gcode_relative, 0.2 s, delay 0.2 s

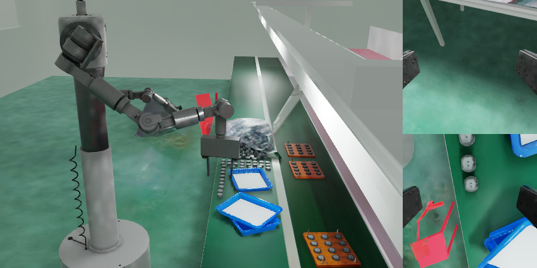R 554 -466 111, 0 0 -100, 91 -42 0, 94. L 560 423 79, 76 1 -65, 1 -100 0, 94. Base. Camera 148 -1955 861, 20 92 -34, 98 -21 0

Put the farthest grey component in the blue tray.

T2 G91 G1 X0.0 Y0.0 Z0.0 A0.0 B0.0 C0.0 S93.3
M100 (base) 10.0 1.8 0.8
